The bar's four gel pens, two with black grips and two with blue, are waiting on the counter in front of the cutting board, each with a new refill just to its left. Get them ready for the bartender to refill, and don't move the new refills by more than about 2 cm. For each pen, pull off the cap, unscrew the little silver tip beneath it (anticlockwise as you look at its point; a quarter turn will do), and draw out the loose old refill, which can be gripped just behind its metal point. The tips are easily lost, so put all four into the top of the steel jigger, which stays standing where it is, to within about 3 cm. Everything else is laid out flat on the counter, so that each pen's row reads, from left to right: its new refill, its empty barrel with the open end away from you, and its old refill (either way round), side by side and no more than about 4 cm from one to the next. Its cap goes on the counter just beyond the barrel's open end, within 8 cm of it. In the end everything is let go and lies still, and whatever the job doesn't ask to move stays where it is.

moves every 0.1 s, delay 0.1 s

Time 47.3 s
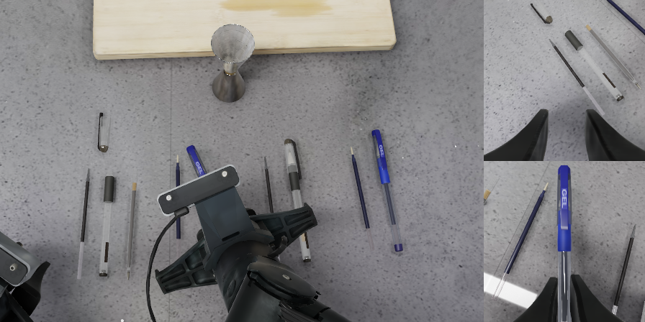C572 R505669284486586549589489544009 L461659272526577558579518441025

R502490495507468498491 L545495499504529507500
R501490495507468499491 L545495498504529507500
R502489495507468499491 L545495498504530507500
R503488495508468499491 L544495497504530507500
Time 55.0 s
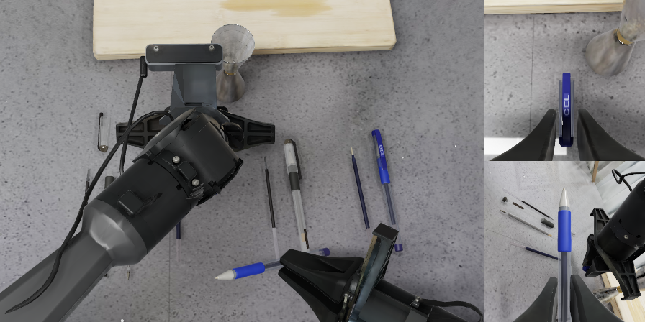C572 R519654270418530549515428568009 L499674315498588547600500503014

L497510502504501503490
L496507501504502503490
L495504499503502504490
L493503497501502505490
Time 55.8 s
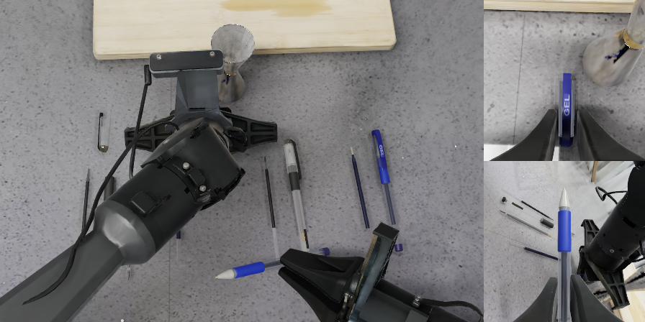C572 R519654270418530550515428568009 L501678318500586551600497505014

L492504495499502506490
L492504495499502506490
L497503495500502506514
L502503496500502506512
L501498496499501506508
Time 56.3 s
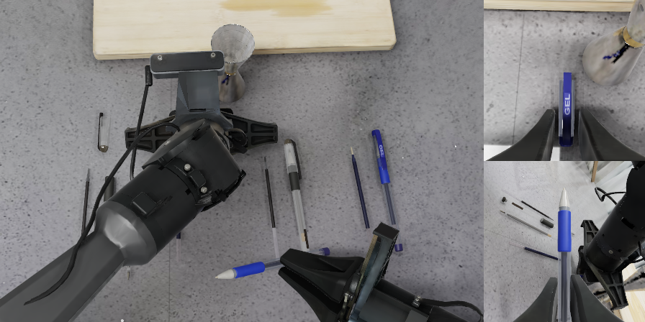C572 R519654270418530550515428568009 L501679318500586552600498504021

L498492497499500505500
L498481497500501504500
L498469497500501504500
L497461497500501503500
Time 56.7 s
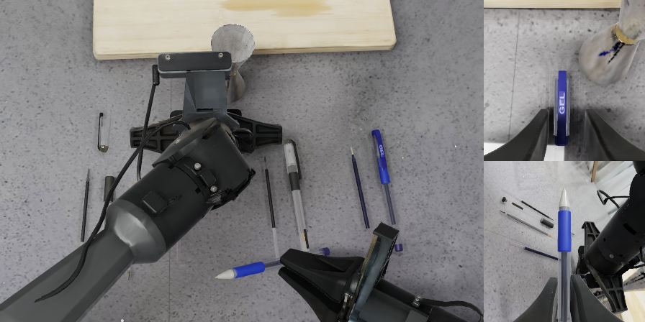C572 R519654270418530550515428568009 L502679317497587550600501504025

L496454498
L494450493501504501500
L491446488501506501500
L490452482497515498500
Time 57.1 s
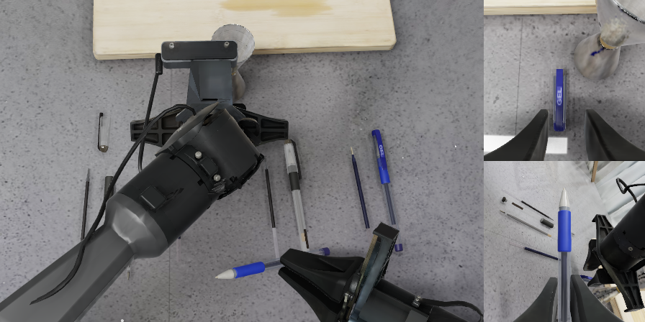C572 R519654270418530550515428568009 L502672315497588547600502502025

L490460479494523496500
L491467474493529495500
L491473470493531494500
L493474466495532491500
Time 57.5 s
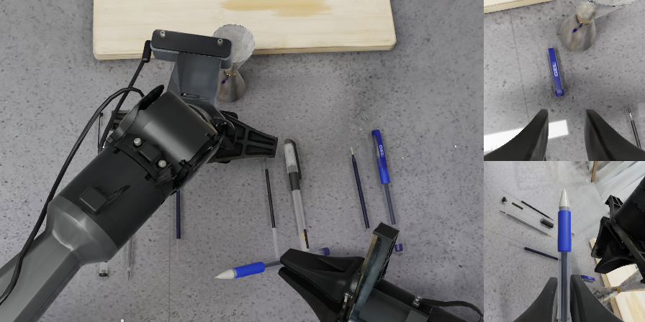C572 R519654270418530550515428568009 L501664308512592537598495479025

L496473464497532488500
L498472464500532485500
L499471464502531482500
L500471463505530480500
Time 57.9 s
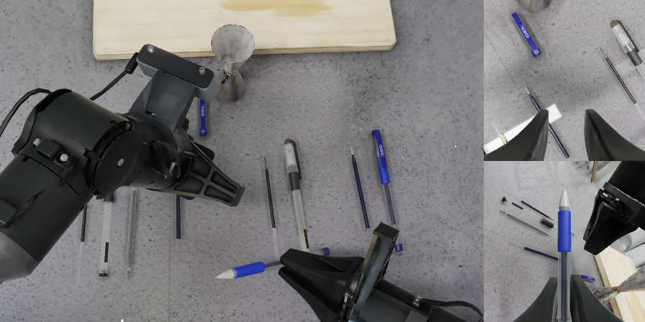C572 R519654270418530550515428568009 L498659296534591522584482449025

L501471462507529478500
L502470461511527476500
L503469460513525475500
L503469461516522475500
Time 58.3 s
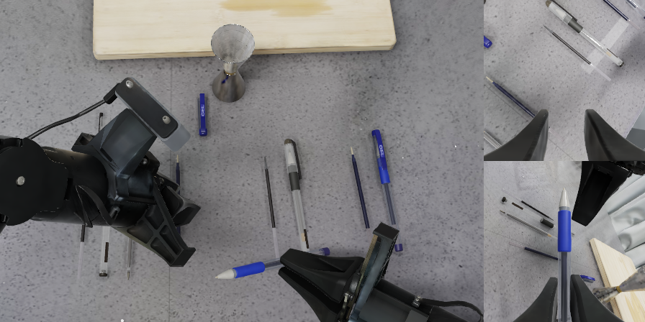C572 R519654270418530550515428568009 L496653283557581514559471425025

L503469463519519474500
L502470465522516475500
L502471467524513475500
L504473472525510478500
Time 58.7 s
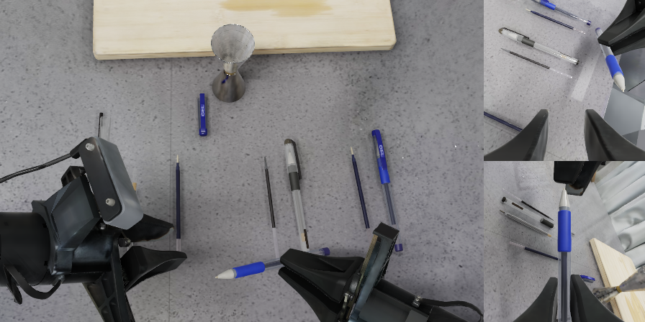C572 R519654270418530550515428568009 L494647271576562516536479409025

L506476477525508480500
L517484486516505485500
L528492493508503490500
L525492495501503492500
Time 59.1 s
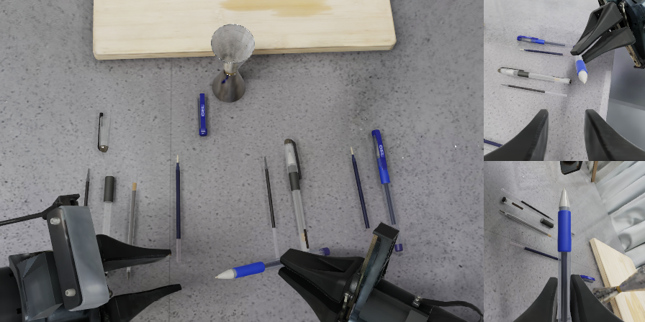C572 R519654270418530550515428568009 L495645266585547526529500404025

L518492495498503493500
L512492494497503493500
L511491492496504493500
L510491492496504494500
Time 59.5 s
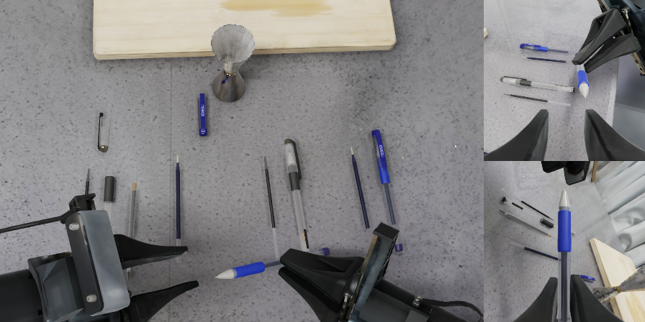C572 R519654270418530550515428568009 L498645267585545528530503405025

L510491492496505494500
L509492492497504494500
L507492494498504496500
L505493496500502497500
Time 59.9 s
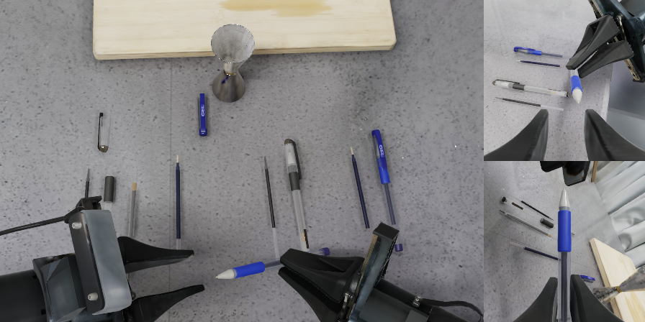C572 R519654270418530550515428568009 L499644265587542525528499404025

L503496498
L501498499
hold
hold
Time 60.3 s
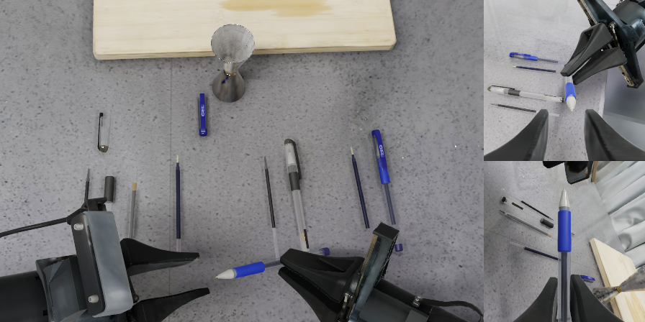C572 R519654270418530550515428568009 L500643265588541524527498404025

hold
L505503500
L510506500
L513509501
L513511503500499500500
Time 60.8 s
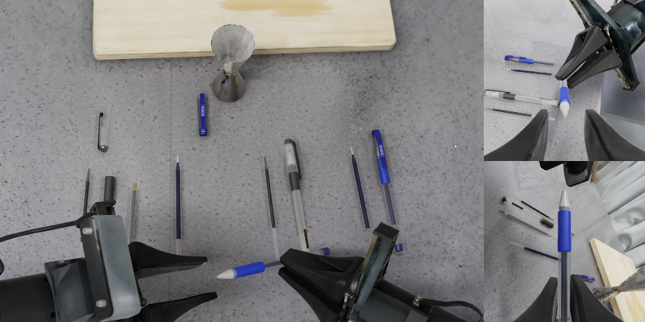C572 R519654270418530550515428568009 L503644264589540523526498403025

L511510505
L509509505
L504506504
L501504502
